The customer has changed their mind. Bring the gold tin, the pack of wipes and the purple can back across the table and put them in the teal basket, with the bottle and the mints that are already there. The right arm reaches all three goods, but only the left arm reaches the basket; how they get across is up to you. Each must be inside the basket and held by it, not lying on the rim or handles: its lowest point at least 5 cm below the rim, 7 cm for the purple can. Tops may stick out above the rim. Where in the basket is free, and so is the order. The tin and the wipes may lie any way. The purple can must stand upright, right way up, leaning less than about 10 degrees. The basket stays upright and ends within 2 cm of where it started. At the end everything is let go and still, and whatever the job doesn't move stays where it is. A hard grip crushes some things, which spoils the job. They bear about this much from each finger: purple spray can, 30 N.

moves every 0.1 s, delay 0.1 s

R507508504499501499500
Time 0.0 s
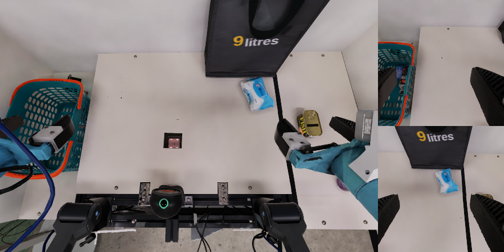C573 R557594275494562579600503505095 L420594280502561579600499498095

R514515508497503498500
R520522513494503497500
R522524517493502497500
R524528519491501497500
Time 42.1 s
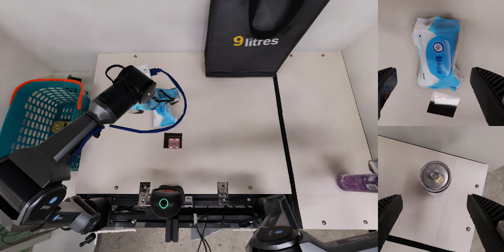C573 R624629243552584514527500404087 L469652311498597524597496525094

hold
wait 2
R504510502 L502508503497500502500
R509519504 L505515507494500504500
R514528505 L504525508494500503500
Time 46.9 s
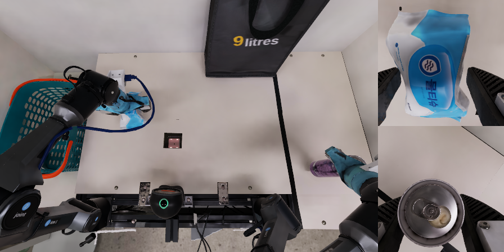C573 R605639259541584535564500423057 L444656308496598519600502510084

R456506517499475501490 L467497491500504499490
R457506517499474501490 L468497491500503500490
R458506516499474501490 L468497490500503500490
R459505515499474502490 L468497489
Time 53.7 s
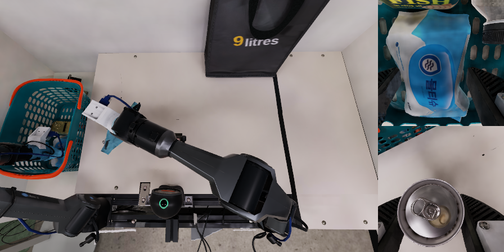C573 R438649287453585524547502588057 L356705279501598520600500493084

hold
R500500500500500500523 L500500500500500500514
R500500500500500501523 L500500500500500500512
R500500500500500500516 L500500500500500500508
hold
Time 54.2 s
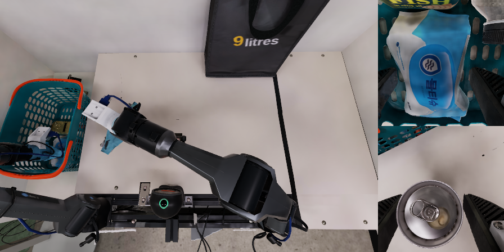C573 R437649287452585524547502588077 L356705279501598520600500493094

hold
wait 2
R504493498 L500488500
R508487496 L501476500
R513476493 L501458500
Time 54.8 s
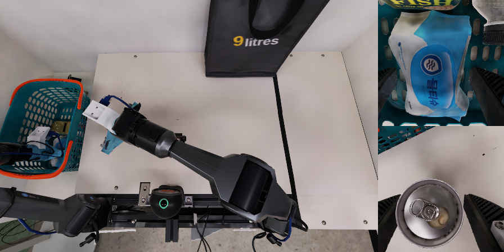C573 R438649287453585524547502588078 L356704279501598520600501495094

R517466491 L502445499
R521461489 L503437502
R523461488 L504433505
R522467490 L505439505
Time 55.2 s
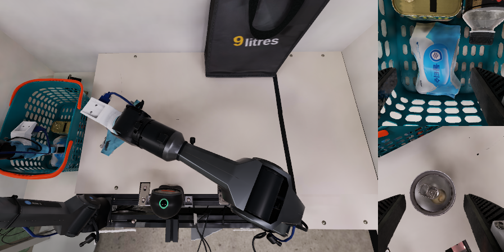C573 R442639284452585524547502588078 L356687280500598521600501495094

R520474492 L506446505
R519479494499501499500 L506452504
R519484497 L507454503
R521487501499503499500 L509454503
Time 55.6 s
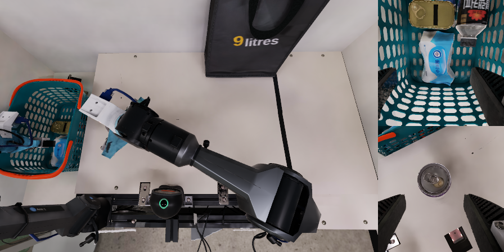C573 R448630282452585524547501588078 L356669282500598521600501496094

R521489504499503500500 L509455503
R523491507499504500500 L516457502500501501500
R525493510499505499500 L522459501501500501500
R521494508499504499500 L520469500
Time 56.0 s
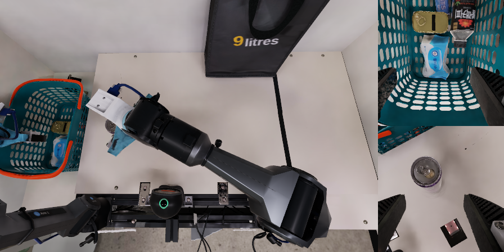C573 R453627284454585525550501587078 L359656283500598522600501496094

R523495509499505499500 L524473499502500501500
R526495510499505499500 L529476498503499501500
R530494512499507499500 L536479496504499502500
R531494514499507499500 L541483495504499501500
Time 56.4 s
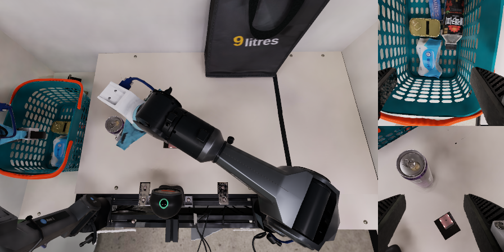C573 R460626287456586527554501584078 L366646284498597525600503498094

R531494514499507499500 L543487495504500500493
R531494514499507499500 L543487495504501500493
R531494513499507499500 L543488495505501500495
R531494512499507499500 L544488495505502500500
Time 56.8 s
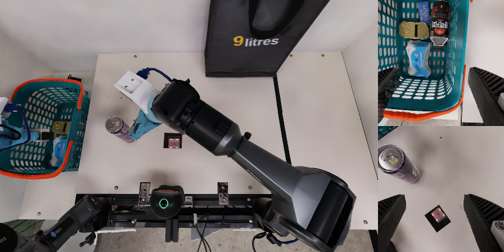C573 R470624293460586530562501579078 L381640282496595531600505499088

R531494512499508499500 L544488495505503499500
R531495512499508499500 L543488496505503499500
R531495513499508499500 L543488495505504499500
R532495513499508499500 L544489495505505498500
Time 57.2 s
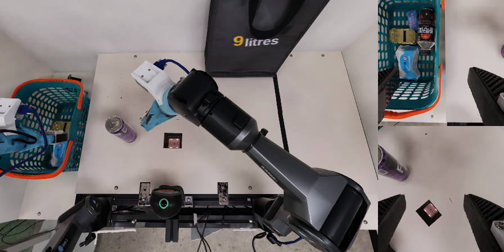C573 R477623296463587532567502574078 L393637281496593537600506497088

R532494513499508499500 L543490494505506498500
R532494513499508499500 L543491493505506498500
R530495512498508499500 L542491493505507498500
R529495511498508499500 L542491493504508499500
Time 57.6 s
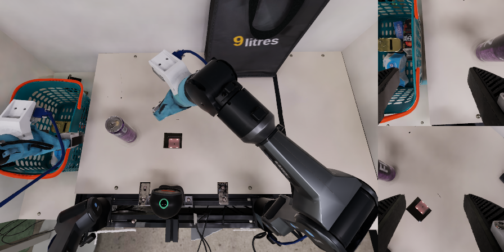C573 R487621302466588535574501568078 L407632281500590544599504491088

R520496506499505500500 L540492492504508499500
R510495502 L539493492504508499500
R504495500 L525496494502505499500
R502497499 L522498496502505500500
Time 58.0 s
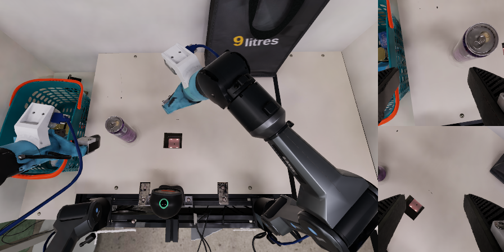C573 R492621304469588535577501564078 L422629279508587549598502481088

R502497499 L520498497503505500500
R502497499 L521498497503506500500
R501498498 L514498499503504500500
R501499498 L512499501503503500500
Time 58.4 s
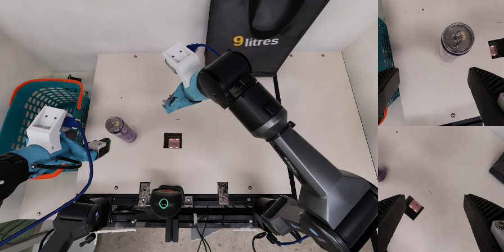C573 R493620304469588536577501563078 L429629277512586549597500476088

L511499501503503500500
L509499501503503501500
L508499501503502501500
L507499501503502501500
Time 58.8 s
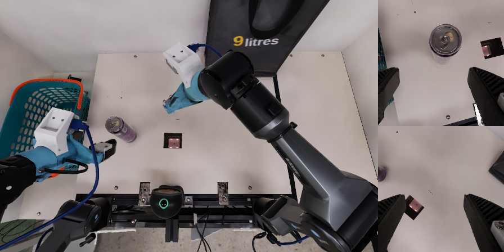C573 R493620304469588536577502563078 L433629277514585550596500473088

L507499502503502500500
L507499502503502500500
L506499502503502501500
L503499502502502501500
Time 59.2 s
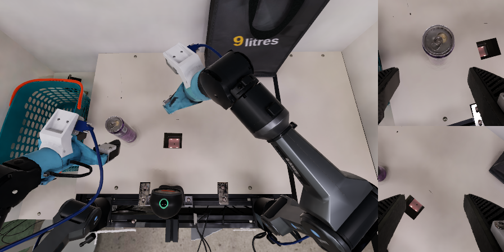C573 R493620304469588536577502563078 L436630277516585551596499471088

L500499502
L499498502
L499498502
L499498502
L499498502
L499499502
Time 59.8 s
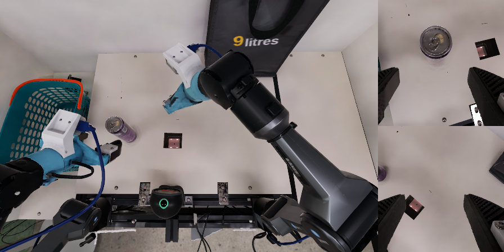C573 R493620304469588536577502563078 L436629277516585551596500471088

hold
hold
hold
hold
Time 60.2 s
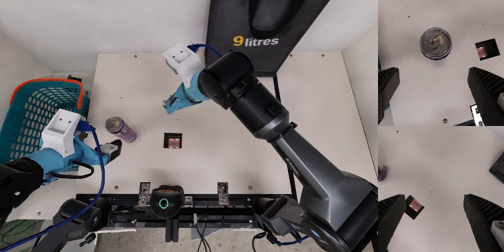C573 R493620304469588536577502563078 L436629277516584552595500470088

L503506508
L506512516
L508522521
L509530523
L508533522
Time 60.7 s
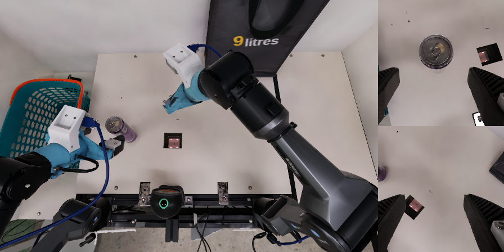C573 R493620304469588536577502563078 L438634283516583553595501470088

L508533522
L507529519
L506525516
L505519512
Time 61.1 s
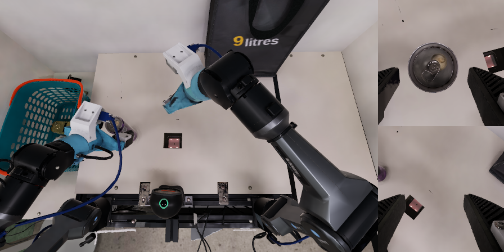C573 R493620304469588536577502563078 L440643288515584552595501470088

L503515508
L502510504500500499493
L501506502500500500493
L501505500499499500486
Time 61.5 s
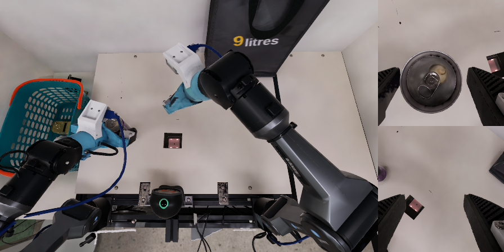C573 R493620304469588536577502563078 L440647291516583553595502469084

L500504500499499500486
L500504500498499499486
L501504499498500499486
L501495499498500500486
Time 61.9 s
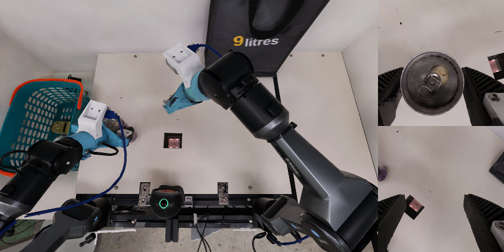C573 R493620304469588536577502563078 L440647291515583553595502470065

L501486499499499499486
L501476499499499499486
L500470500500499499493
L500476499500499499493
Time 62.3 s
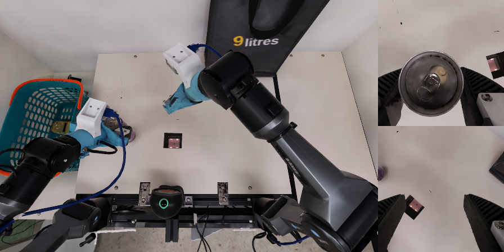C573 R493620304469588536577502563078 L440644291515584552595502469058

L500485499500499499493
L500492498
L500494499
L500494500
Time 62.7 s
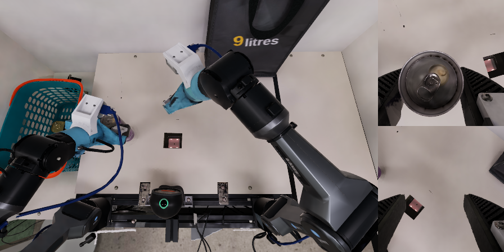C573 R493620304469588536577502563078 L440641291515585551595502469058

L501494500
L501495500
L500497500
L500498500
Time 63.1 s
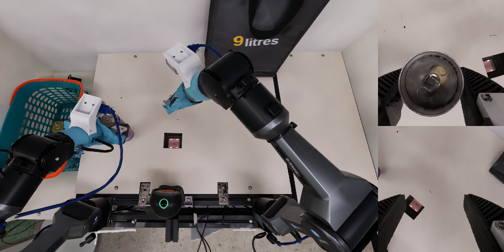C573 R493620304469588536577502563078 L440639291515584552595501470058

hold
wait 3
L490495503500495500490
L479491506500489500490
L469486509501484500490
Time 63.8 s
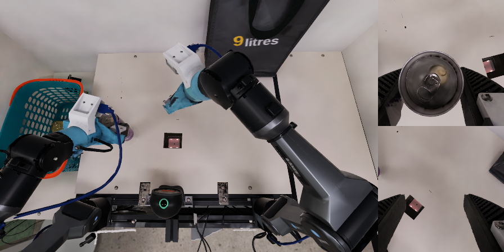C573 R493620304469588536577502563078 L439638291514584552596501472058

L462484511501480500490
L458484512500479501490
L457485513500479501490
L456488513499479502490
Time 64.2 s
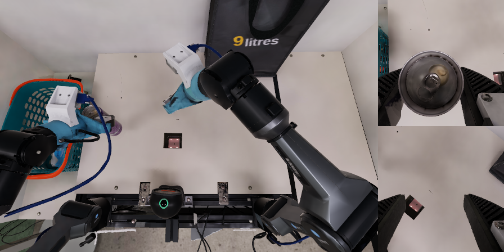C573 R493620304469588536577502563078 L428632295505583555600499493058

L456491512498479502490
L455493512498479502490
L455493512499480501490
L455495513499481501490
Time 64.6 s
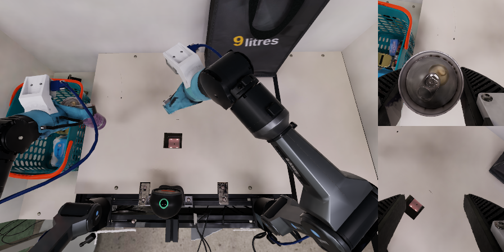C573 R493620304469588536577502563078 L413628300490583554598500519058

L455495513499481501490
L455497512498482501490
L454498512498482501490
L454499512498483501490
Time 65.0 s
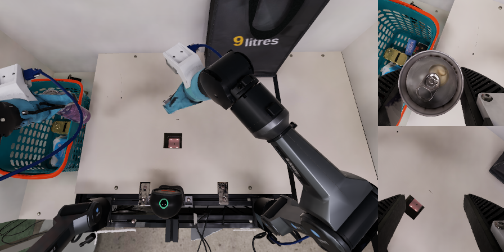C573 R493620304469588536577502563078 L401625303481583552593499536058

L454500512499484501490
L454500512499484502490
L454500512499485502490
L454500512499485501490
